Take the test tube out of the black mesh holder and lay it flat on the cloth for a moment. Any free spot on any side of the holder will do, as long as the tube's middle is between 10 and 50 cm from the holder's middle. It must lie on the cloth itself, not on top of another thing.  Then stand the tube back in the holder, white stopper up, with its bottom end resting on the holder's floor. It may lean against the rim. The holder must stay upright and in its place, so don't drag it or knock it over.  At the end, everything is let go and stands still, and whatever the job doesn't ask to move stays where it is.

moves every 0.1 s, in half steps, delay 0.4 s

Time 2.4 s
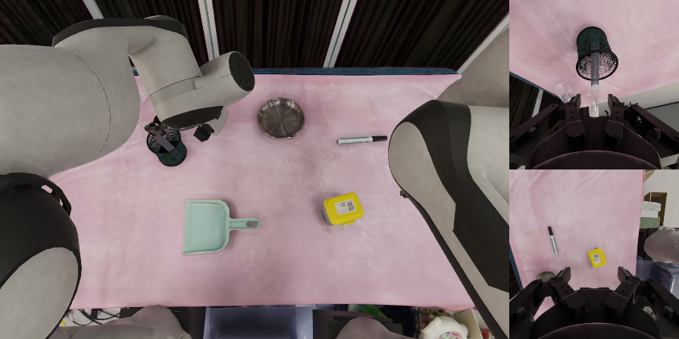C568 R566636309498600500495500400085e562551191 L435670355431571513467486407050e443549261

hold
L496510502
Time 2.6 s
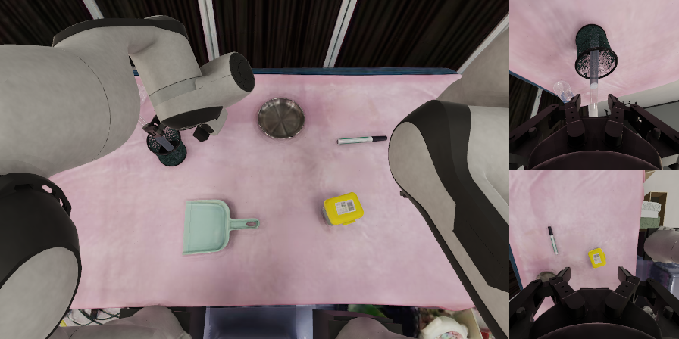C568 R566636309498600500495500400085e562551191 L434670355431571513468485406050e443549261

L490516503
L476528506500502500500
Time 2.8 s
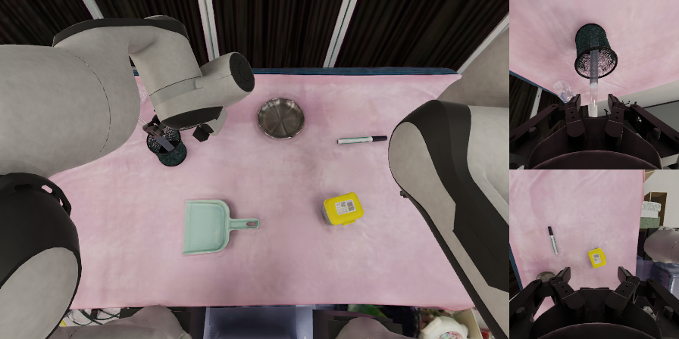C568 R566636309498600500495500400085e562551191 L434670355430571513468485406050e443549261

L464538507
L461542509
L463546509
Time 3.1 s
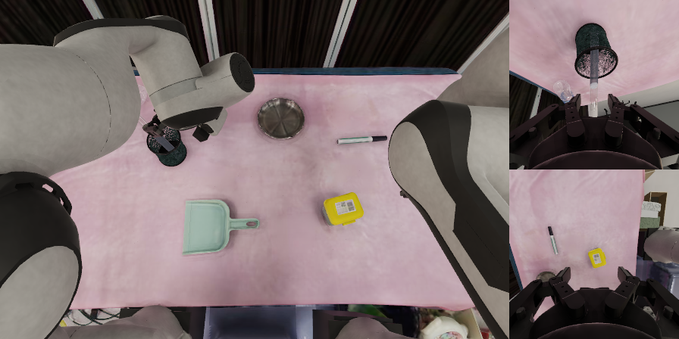C568 R566636309498600500495500400085e562551191 L434670355430570513468485406050e443550262

L473538508500502494500
L481530508500502494500
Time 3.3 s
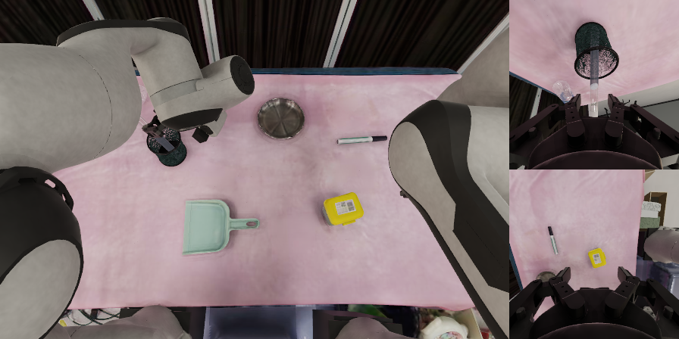C568 R566636309498600500495500400085e562551191 L433672355429570513468485407050e443550263

L489520507502504494500
L495514506502502494500
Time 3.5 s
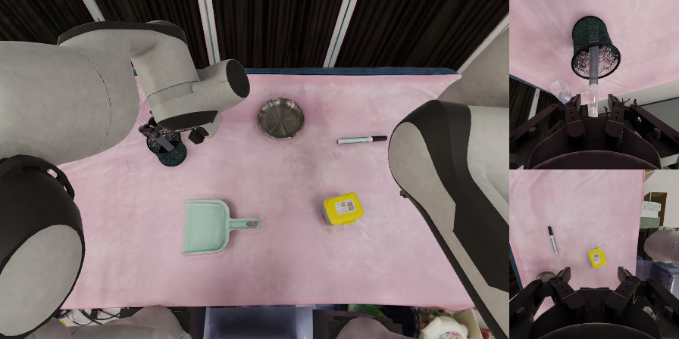C568 R566636309498600500495500400085e562551191 L429675356428569513468484407050e442551265

L498510506502502494484
L498508504502502494484
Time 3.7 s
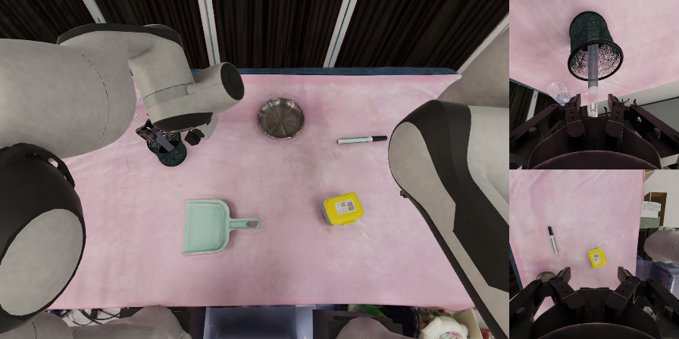C568 R566636309498600500495500400085e562551191 L427677356428569512468484407050e441552267

L498508504502502494487
L498508504502502494495
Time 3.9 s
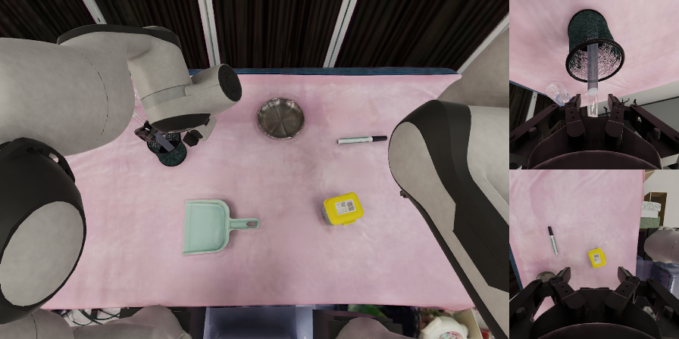C568 R566636309498600500495500400085e562551191 L426678356428569513468484407050e441552268

L500508504501502492500
L500508504501502492500
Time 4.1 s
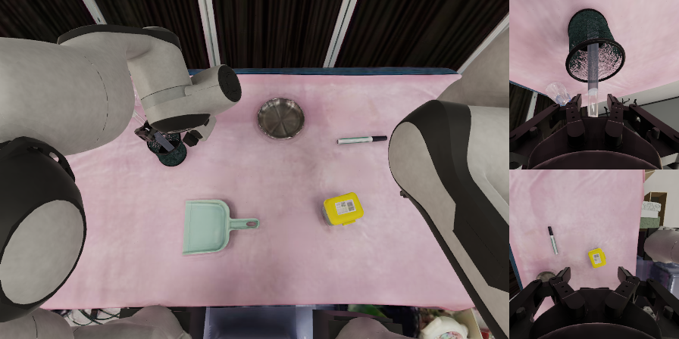C568 R566636309498600500495500400085e562551191 L426678356428569513468484407039e441552268

L498508502
L498506500
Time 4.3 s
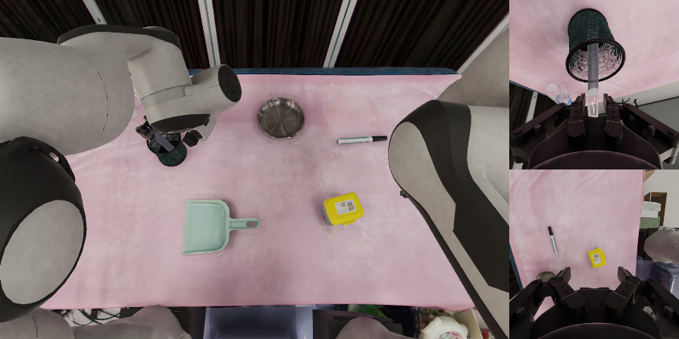C568 R566636309498600500495500400085e562551191 L426678356428569513468484407034e441552268

L498506498
L500504498
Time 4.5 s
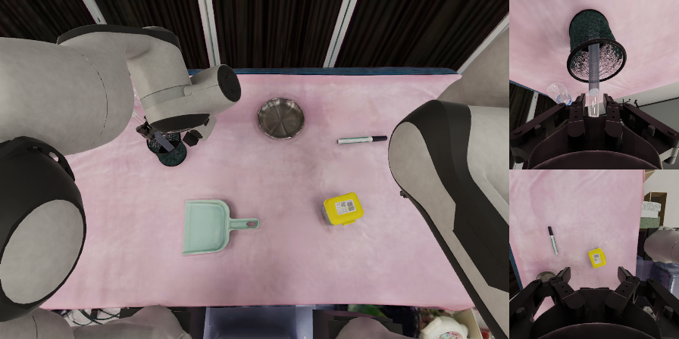C568 R566636309498600500495500400085e562551191 L426678356429569513467484407034e441552268

L500504498
L500504498500502496466
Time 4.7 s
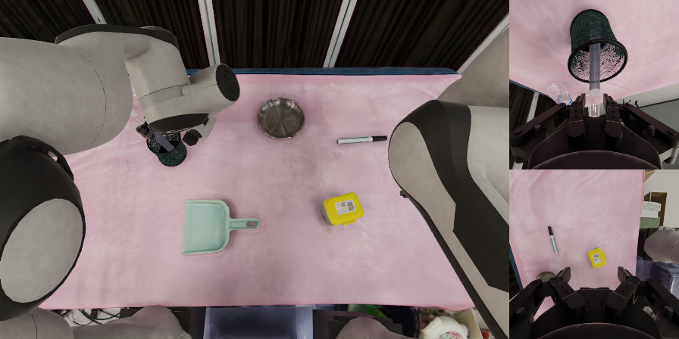C568 R566636309498600500495500400085e562551191 L426678357429570513467485407034e441552268

L500504498500502496466
L500504498500502496469
L498504498500502498478
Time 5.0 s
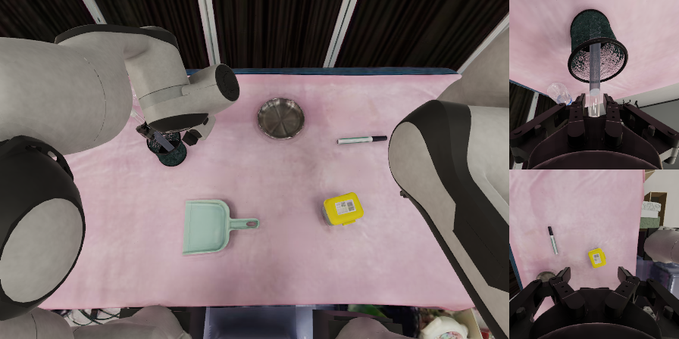C568 R566636309498600500495500400085e562551191 L426678357430570513467485407034e441552268

L498504496500502498482
L498504496498502498482
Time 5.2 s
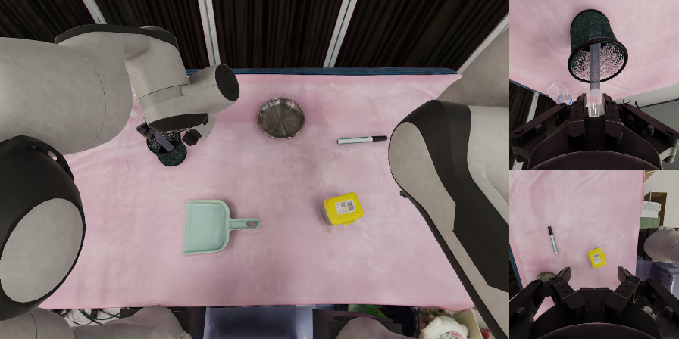C568 R566636309498600500495500400085e562551191 L426678357430570514467485407022e441552268

L498504496498500498482
L498504496
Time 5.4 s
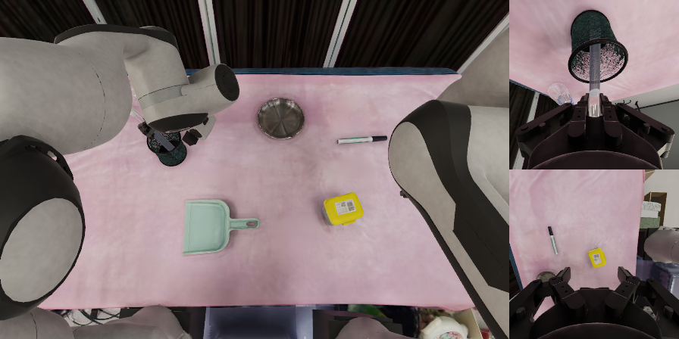C568 R566636309498600500495500400085e562551191 L426679357430570514467485407019e440552268

L498504496
L498504496
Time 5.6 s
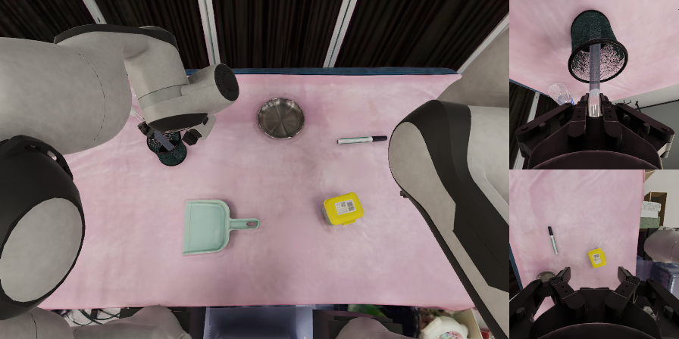C568 R566636309498600500495500400085e562551191 L426679357430570514467486407019e440552268

L498504496
L496488496
L492472499
L480438504
L470404506
L469380519495504486490
L470368527490508475490
L484388529489508469490
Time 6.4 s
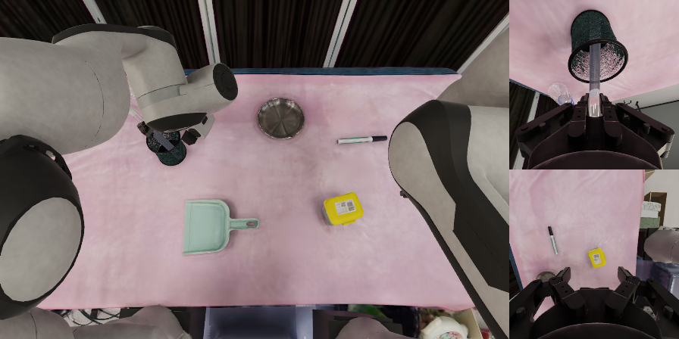C568 R566636309498600500495500400085e562551191 L426678357430570514467485407019e440552267

L496414526490508471490
L505450516492506481490
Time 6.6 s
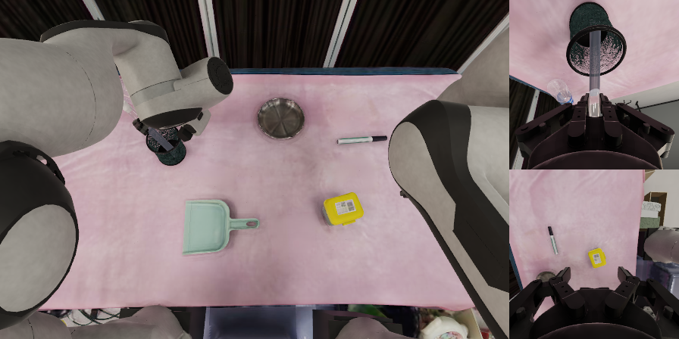C568 R566636309498600500495500400085e562551191 L423674358431571513467485407019e440551265

L514480505493506489490
L518496499494504495490
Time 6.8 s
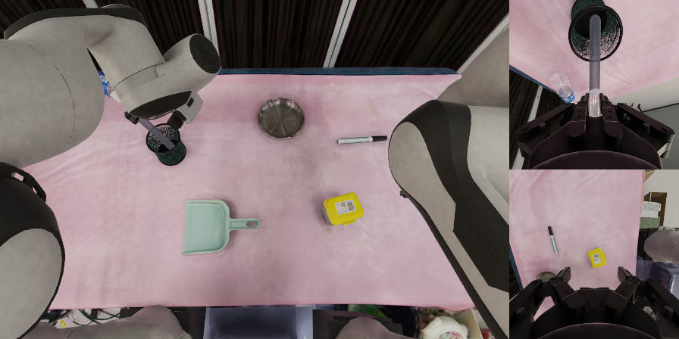C568 R566636309498600500495500400085e562551191 L421666361436576513464485408019e439548259

L516498497496502496490
L516498497
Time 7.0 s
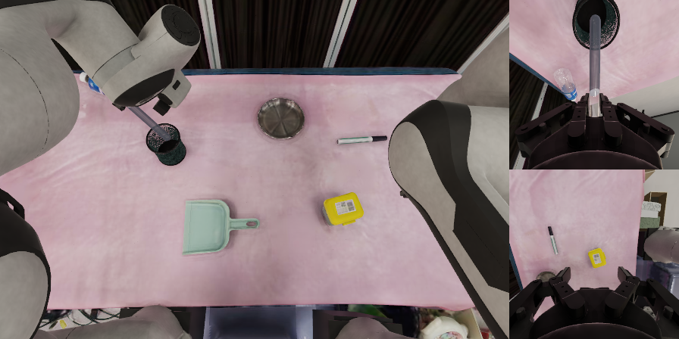C568 R566636309498600500495500400085e562551191 L419658364442581512461487409019e439547255

L516498497
L514498497
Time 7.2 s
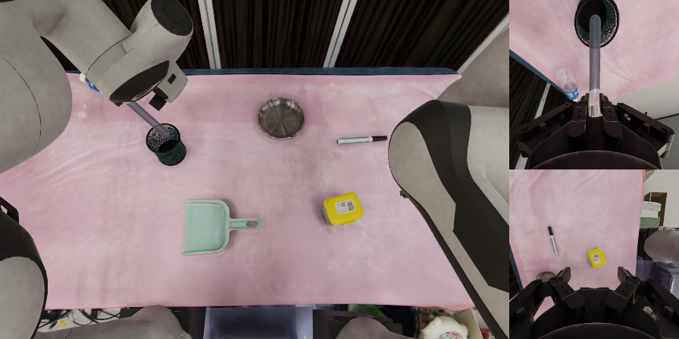C568 R566636309498600500495500400085e562551191 L419657364443581513461486409019e439547255

L514498497
L514498497
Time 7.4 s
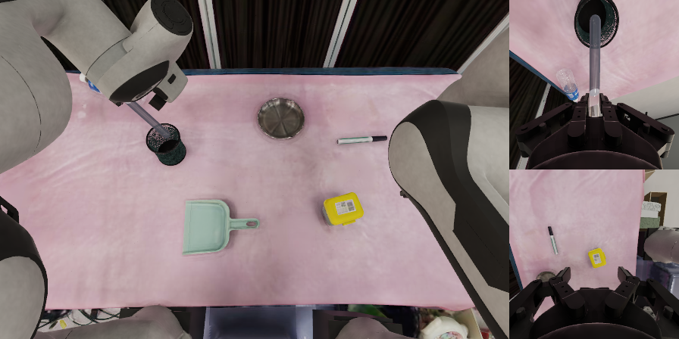C568 R566636309498600500495500400085e562551191 L419657364443581513460486409019e439547255

L514496497
L510496499
L506494500
L504494500
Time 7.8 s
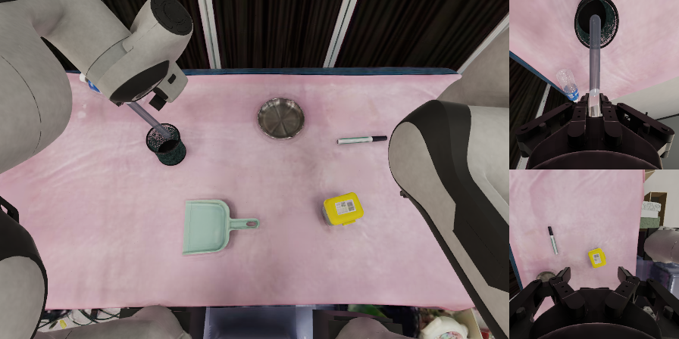C568 R566636309498600500495500400085e562551191 L420658364444582512460486409019e439547255

L502494500
L502494500
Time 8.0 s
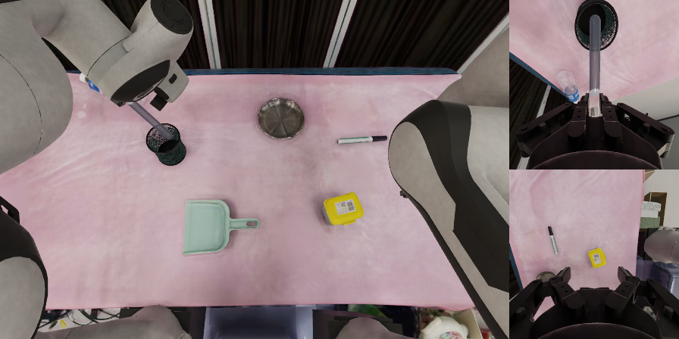C568 R566636309498600500495500400085e562551191 L420658364444582512460486410019e439547255

L502494500
L502494500
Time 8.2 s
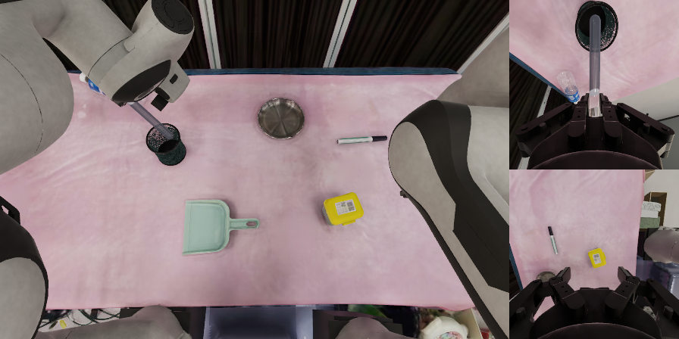C568 R566636309498600500495500400085e562551191 L421658364445583512459486410019e439547255

L502494500
L500494500
L500494498
L498496496
L498496496
L498496496
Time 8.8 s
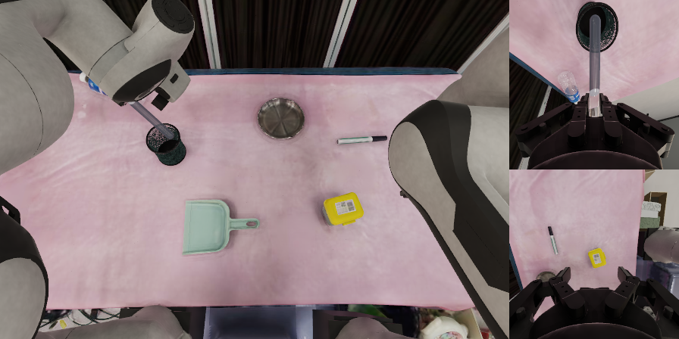C568 R566636309498600500495500400085e562551191 L421658364445583512459486410019e439547255

L498496496
L498496496
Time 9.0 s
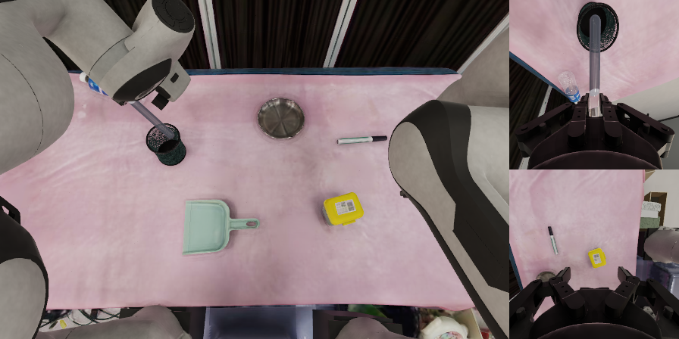C568 R566636309498600500495500400085e562551191 L421658364445583512459486410019e439547255

L509496507493502493490
L522494520491504483490
L556516546483510463490
L586542565478514450490
L607578580475516440490
L619608587475518436490
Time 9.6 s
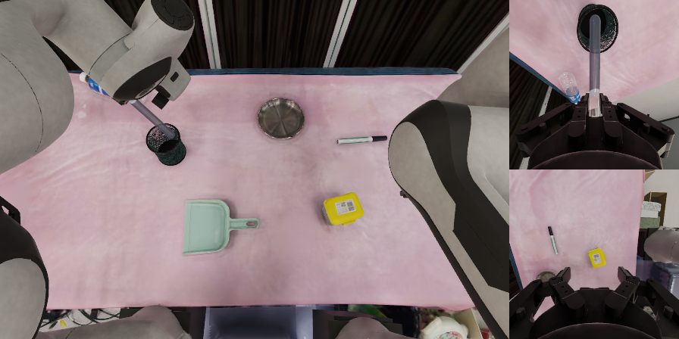C568 R566636309498600500495500400085e562551191 L423657364448585511458486410019e439547255

L617636587477518438490
L611650585477516440490
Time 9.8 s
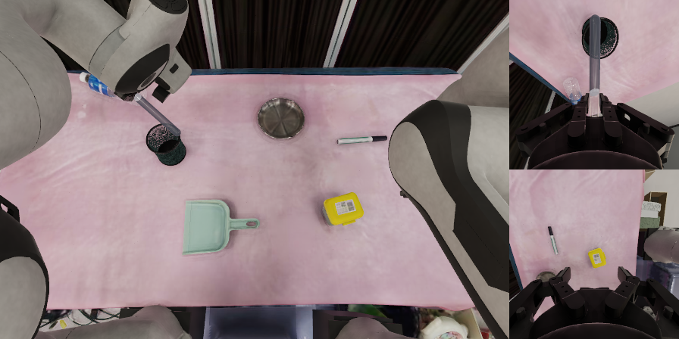C568 R566636309498600500495500400085e562551191 L427657366455589509455486412019e439547256

L593662577479514443490
L580666572481512445490
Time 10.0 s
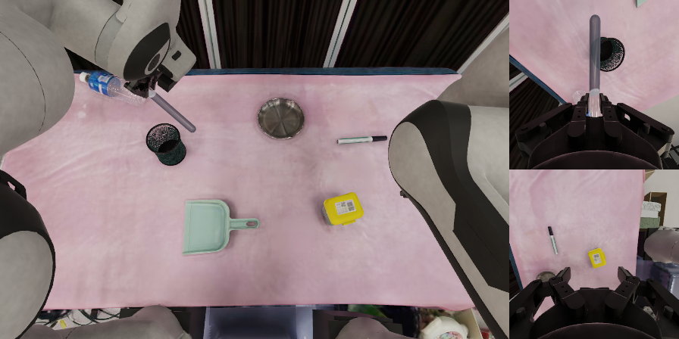C568 R566636309498600500495500400085e562551191 L438662371474596502448488415019e438550263

L559658561486508457490
L544648553491504467490
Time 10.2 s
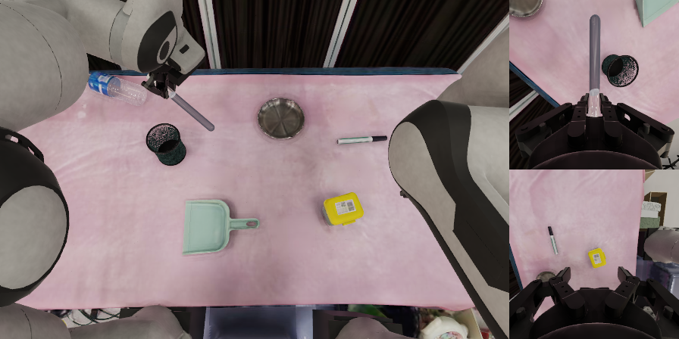C568 R566636309498600500495500400085e562551191 L445669374485599498444490418019e437553270

L528620544496500480490
L519594535501498488490
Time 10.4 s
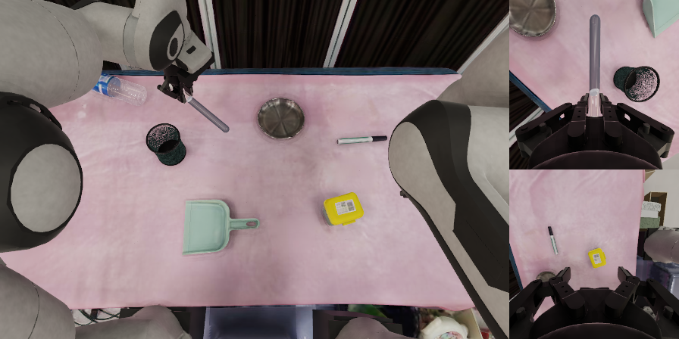C568 R566636309498600500495500400085e562551191 L453679377499600492439493421019e435560279

L508564529503498492490
L502542524504498496490
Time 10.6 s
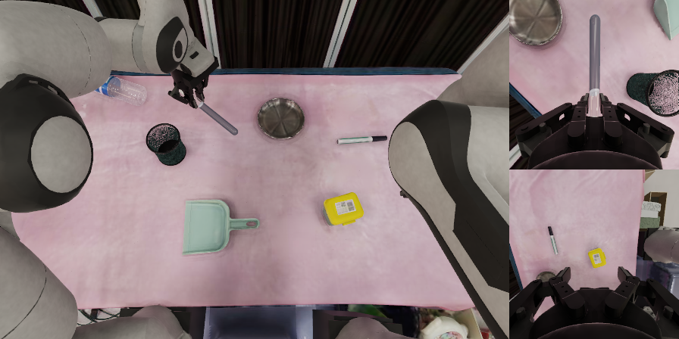C568 R566636309498600500495500400085e562551191 L458693380510598486436496424019e432569289

L498526520
L497520518
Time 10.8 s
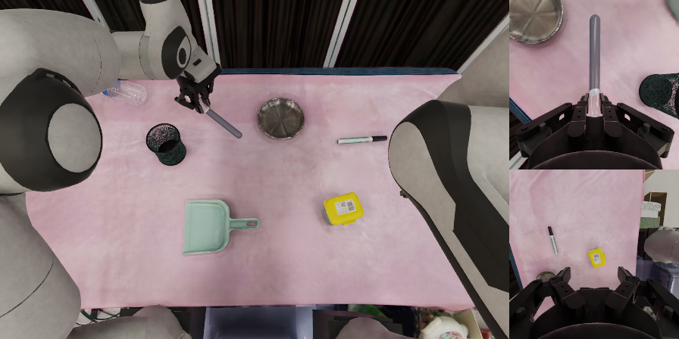C568 R566636309498600500495500400085e562551191 L460700382513598485435497424019e431573293

L497516514506498500539
L497514514504498500539
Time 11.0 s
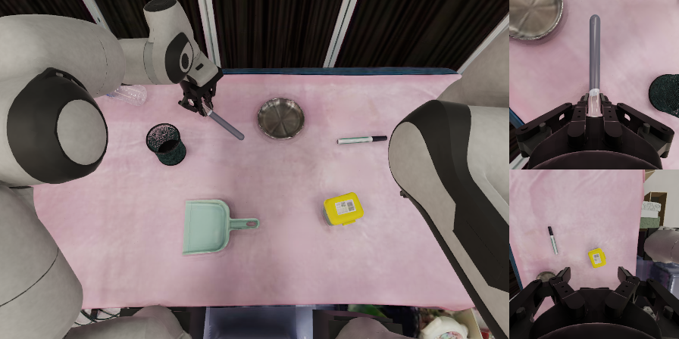C568 R566636309498600500495500400085e562551191 L461704382515598484435498424019e430576296

L497514512504498500539
L497514510504498500530
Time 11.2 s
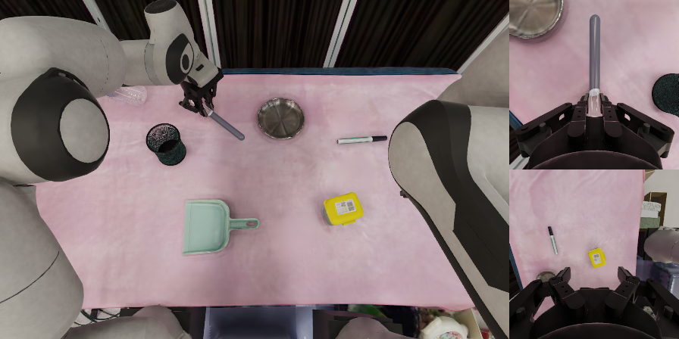C568 R566636309498600500495500400085e562551191 L461706383516598484435498424019e430577297

L495516510504498500522
L495516508504498500514
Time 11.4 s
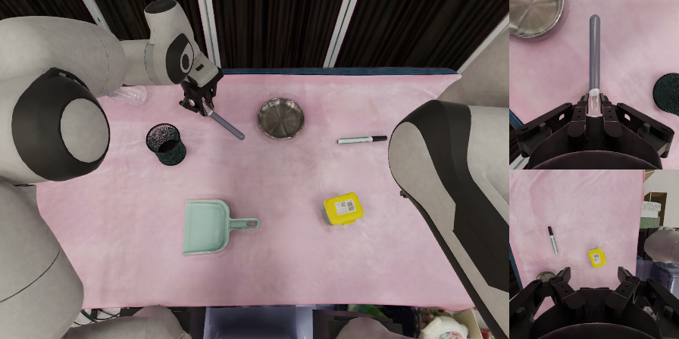C568 R566636309498600500495500400085e562551191 L461706383516598485435498424023e430578297

L495516510504498500505
L495516510
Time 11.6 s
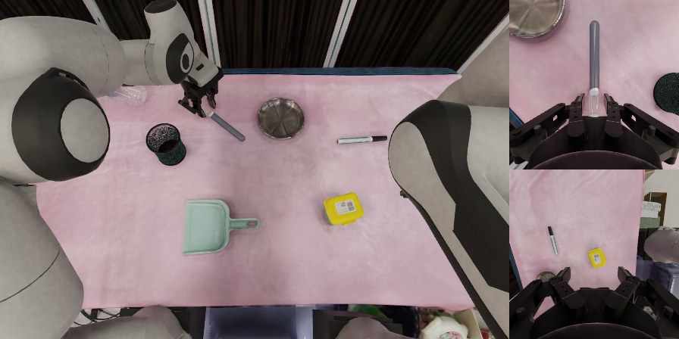C568 R566636309498600500495500400085e562551191 L461705384516598485435499424039e430578297

L495516508
L495516508
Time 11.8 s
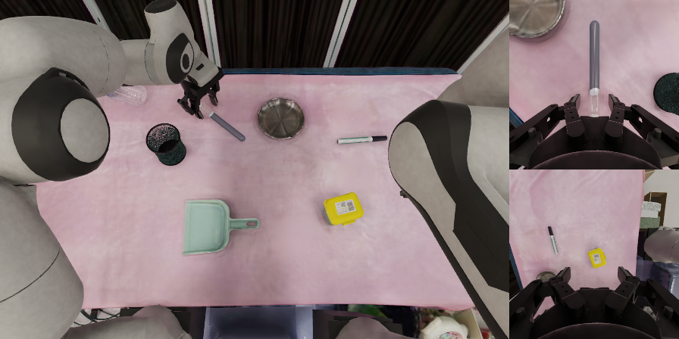C568 R566636309498600500495500400085e562551191 L461705384516598485435499424057e430578297

L495516510
L495516508
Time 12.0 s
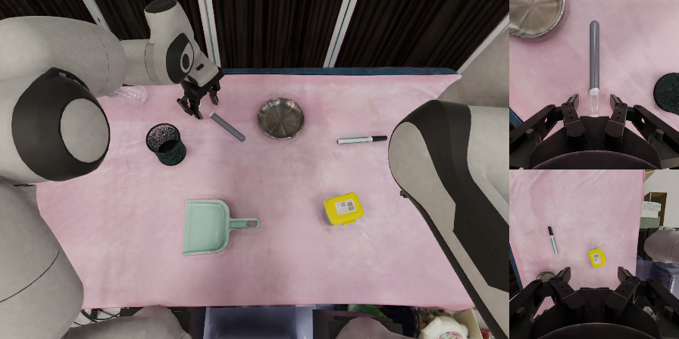C568 R566636309498600500495500400085e562551191 L461705384516598485435499424057e430578297

L495516510
L495516508
L495516510
L495516508
L495516508
L495516508
L495516510
L495516510
L495516506
L495514506
L495512506
L495512506
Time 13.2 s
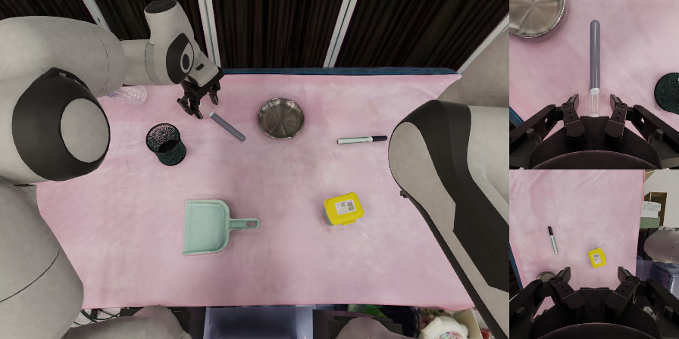C568 R566636309498600500495500400085e562551191 L462706384516598485435499424057e430578297

L495512506
L495512506
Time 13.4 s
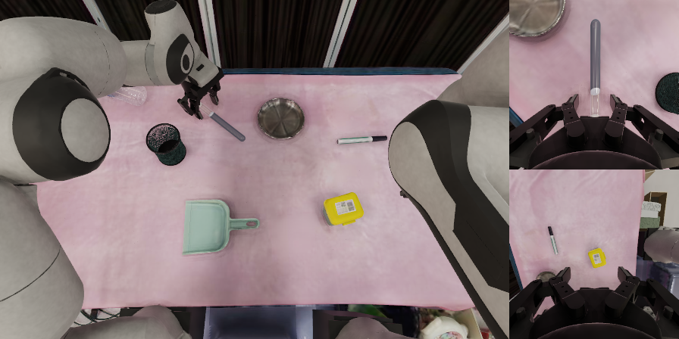C568 R566636309498600500495500400085e562551191 L462706384516598485435499424057e430578297

L494510504
L492508503
L492504503
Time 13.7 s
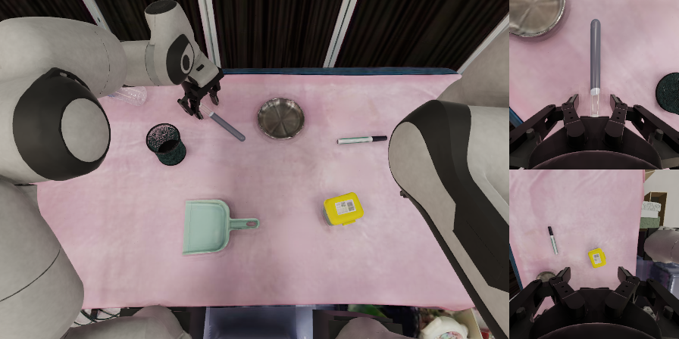C568 R566636309498600500495500400085e562551191 L462706384516598486435500424057e430578297

L494500502
L494500502
